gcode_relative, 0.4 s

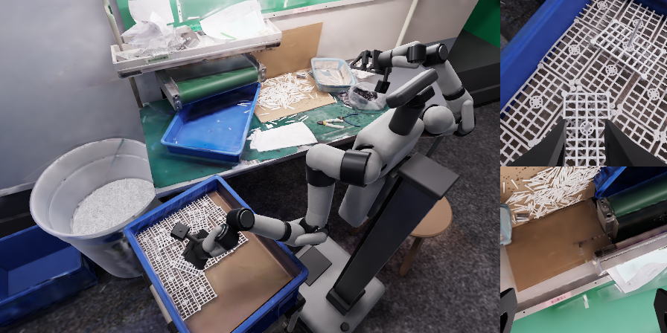R 278 -251 403, 79 0 -61, 29 88 37, 89. L 226 600 112, 62 33 -71, 48 -88 0, 25. Camera -212 714 983, 50 -43 -75, -65 -76 0

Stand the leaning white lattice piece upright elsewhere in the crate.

T1 G91 G1 X0.0 Y0.0 Z0.0 A0.0 B0.0 C0.0 S89.4
T2 G91 G1 X0.9 Y-0.3 Z0.3 A0.1 B0.1 C0.2 S26.1
